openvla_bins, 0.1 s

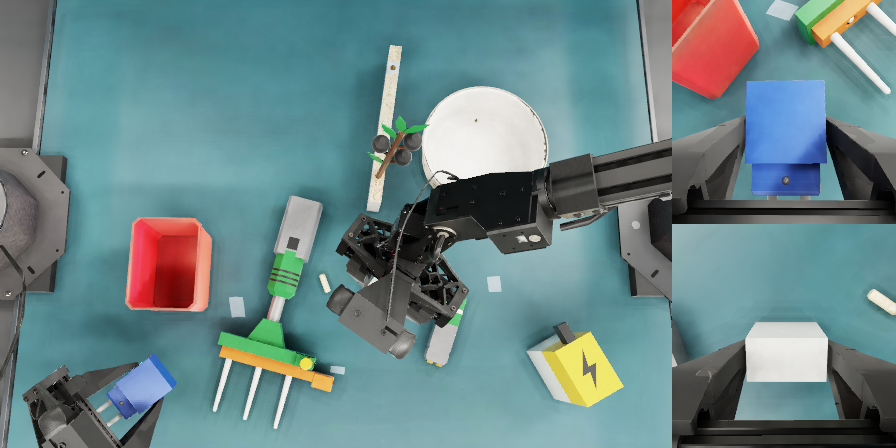R 59 91 743, -22 49 85, -81 -58 12, 45. L -231 195 691, 47 -39 79, 59 80 5, 46. Camera 791, 0 -20 -98

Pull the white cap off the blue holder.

128 128 128 128 128 128 131 125 130 133 122 135 118 132
